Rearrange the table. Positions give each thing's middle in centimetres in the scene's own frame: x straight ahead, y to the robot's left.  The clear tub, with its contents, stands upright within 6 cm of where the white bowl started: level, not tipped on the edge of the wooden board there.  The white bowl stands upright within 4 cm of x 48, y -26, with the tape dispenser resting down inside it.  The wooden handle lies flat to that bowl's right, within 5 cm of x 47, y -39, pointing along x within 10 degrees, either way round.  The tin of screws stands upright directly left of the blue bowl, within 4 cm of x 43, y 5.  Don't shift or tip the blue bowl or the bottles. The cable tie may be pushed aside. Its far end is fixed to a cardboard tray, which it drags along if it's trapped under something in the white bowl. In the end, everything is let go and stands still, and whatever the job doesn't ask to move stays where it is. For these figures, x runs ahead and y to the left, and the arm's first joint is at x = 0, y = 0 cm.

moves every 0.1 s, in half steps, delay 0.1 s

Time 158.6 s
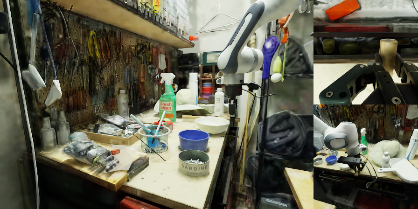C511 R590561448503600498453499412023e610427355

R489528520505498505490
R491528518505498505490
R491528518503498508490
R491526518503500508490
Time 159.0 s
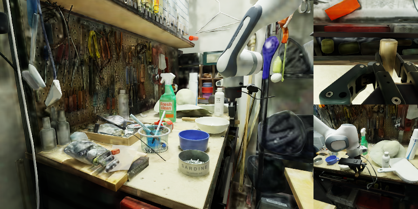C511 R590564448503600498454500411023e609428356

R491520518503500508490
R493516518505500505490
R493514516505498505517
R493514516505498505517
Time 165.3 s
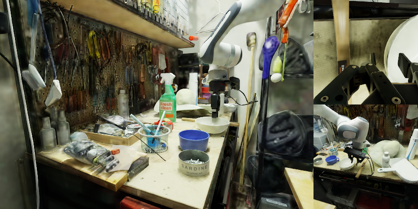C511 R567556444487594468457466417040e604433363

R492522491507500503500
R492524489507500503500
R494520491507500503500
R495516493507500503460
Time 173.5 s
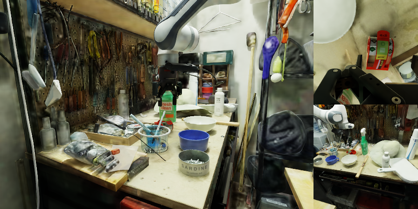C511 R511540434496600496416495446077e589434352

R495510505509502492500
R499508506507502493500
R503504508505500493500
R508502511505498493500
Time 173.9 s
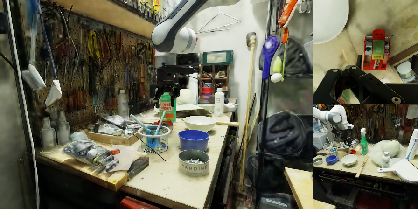C511 R509541433497600498415496448077e587434352

R510500510505498493500
R512500510505498493500
R512498510505498493500
R512498508505498493500
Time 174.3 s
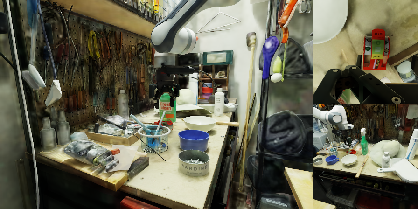C511 R508541433497600498415497448077e587435352

R512500508505496493500
R512500508503496493500
R512500508503496493500
R512500508503496493500
R512500508503496493500
R514498508503496493500
R511498506503498493500
R509498502
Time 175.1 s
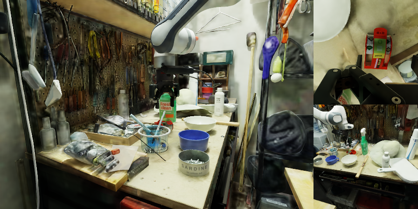C511 R509541434499600499415498447077e587435352

R508498501
R508500501
R508500501
R508498499
R508498501
R508498501
R508498499
R508498499
R508498499
R508498499
R508498499
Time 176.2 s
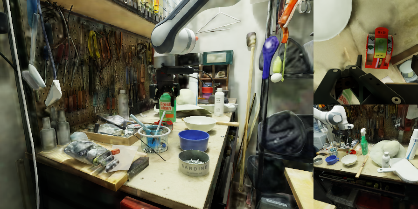C511 R509542434499600500415499447077e587435352

R506498499
R506498497
R504498497
hold
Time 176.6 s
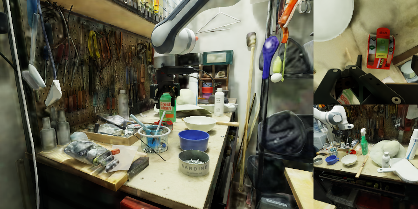C511 R510542434500600500415500447077e586435352

hold
R502522498
R502546500500502500500
R500568500
R498580502500504502500
R498566502
R496558501
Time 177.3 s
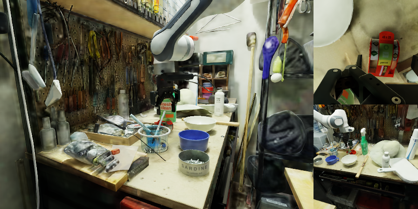C511 R510550434503600499415502448077e584437354

R496548499501502506500
R495542497501502506500
R497532496501502506500
R497528494499502508500
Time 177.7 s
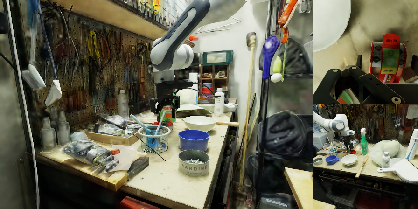C511 R510557435504600500415503448077e582440356

R495526495499502508500
R495526495499502508500
R495520495499502508500
R495522493499502508500
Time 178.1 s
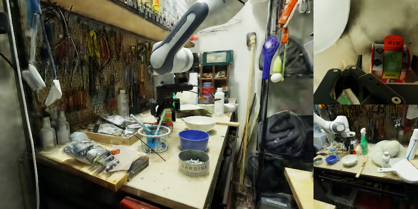C511 R510560435504600500415503448077e581441356

R497522492499502508500
R497524492499502508500
R497522492499502508500
R495516493499502508460
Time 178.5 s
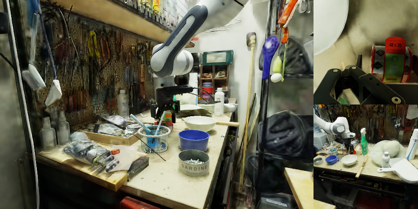C511 R510562435504600500415503448077e580442357

R495510493499502508460
R495508493499502508460
R497506494499502508460
R497506494499502508460
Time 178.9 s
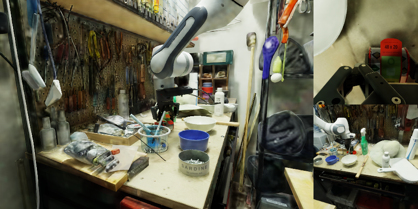C511 R510563435504600501415503448056e580442357

R497506494499502508460
R497506494499502508460
R497506494499502508490
R499506492497502507490
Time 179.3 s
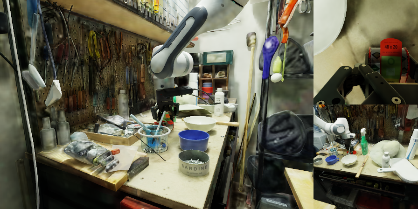C511 R510563435503600501415503448056e580442357

R499506492497502507490
R499506492497502507490
R499506492499500506490
R499506492
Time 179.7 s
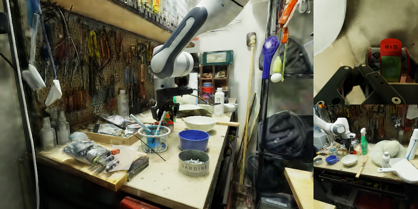C511 R510563435502600501414502449056e580442357

R498506490
R500506490
R500506490
R500506490
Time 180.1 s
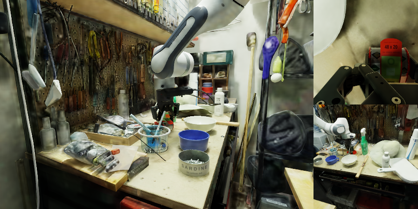C511 R510563435502600501414502449056e580442357

R500506490
R500506490
R510492486
R519478480
R523448482
R524418485
R550394487
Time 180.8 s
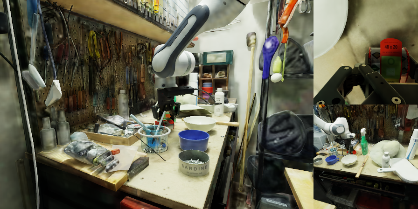C511 R511561435501600501414502449056e582440356

R580384483
R608412478
R621446474
R626476469497496496490
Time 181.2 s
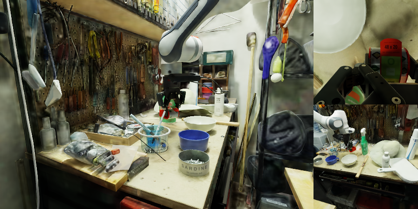C511 R518548435499600501413499451056e589433352

R596492470497494496490
R589496474500494498490
R580494479502494500490
R580494481504494499490
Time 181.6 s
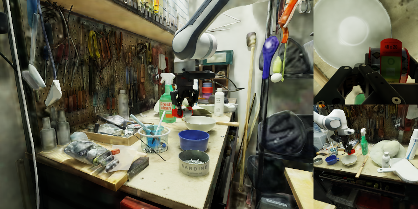C511 R532548433500600498413499451056e597429349

R574490484504494501490
R563488487504494501490
R553488488502494502490
R545488490502494502490
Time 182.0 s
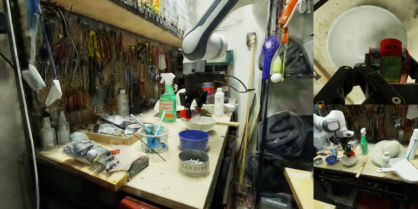C511 R541548431500600499413500451056e601426347

R539488493502494502490
R535488494504494499490
R534488496504494499490
R534488496504494501490
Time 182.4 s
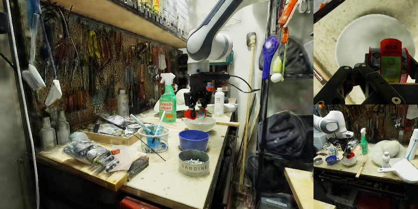C511 R545549430500600498413500451056e603425345

R534488496504494501490
R530486497504494501490
R524486498504494501490
R518486497502494500490
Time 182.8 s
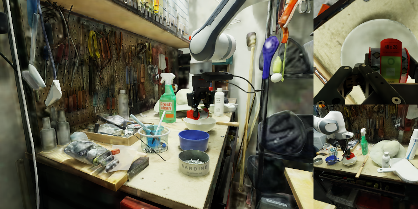C511 R547549430500600499413500451056e605425345

R514486497502494500490
R514486499502494500490
R514486499502494500490
R514486499
R514486499
R514486499
R512488498
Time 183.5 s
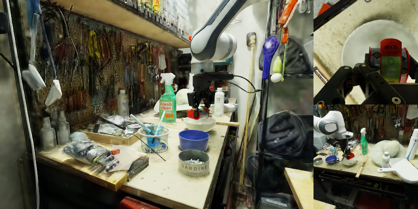C511 R548548430500600499414500450056e605424344

R509490496
R506494497
R504498497
hold
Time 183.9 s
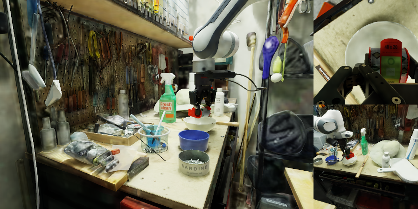C511 R549547430500600500414500448056e607424343

hold
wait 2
R505522495
R508538490
R508542490
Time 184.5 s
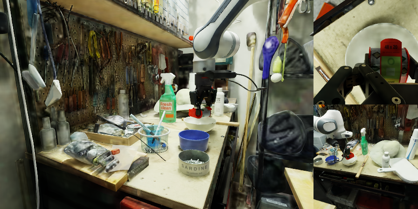C511 R550548429500600499414500448056e607424343

R504546497
R499546504
R496544509
R494540509
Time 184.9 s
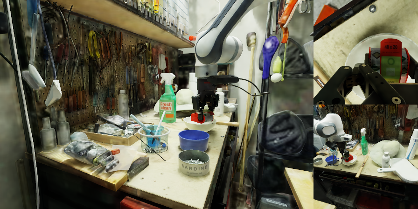C511 R552553427501600499415500448056e607424343

R492538510
R490534510
R490528510
R490528510
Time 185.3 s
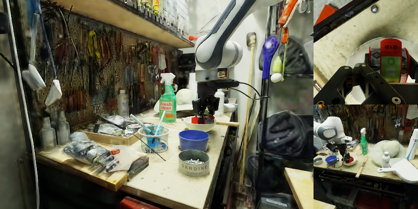C511 R552556427501600499415501448056e605425345

R487530508
R487528508
R487524508
R489520506
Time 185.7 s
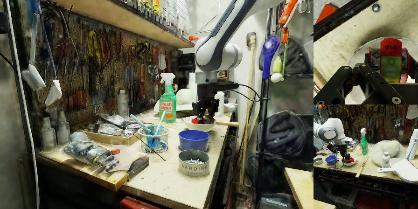C511 R552558427502600500415501448056e604425346

R489518504499504504517
R489516504499504504517
R489516504499504504517
R489516504499504504511
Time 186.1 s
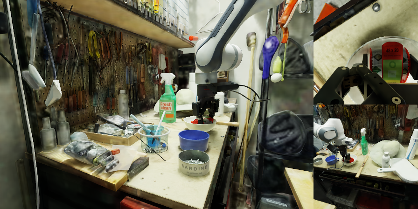C511 R552558427502600500415502448066e604425346

R489516504
R487516504
R489514504
R491512504
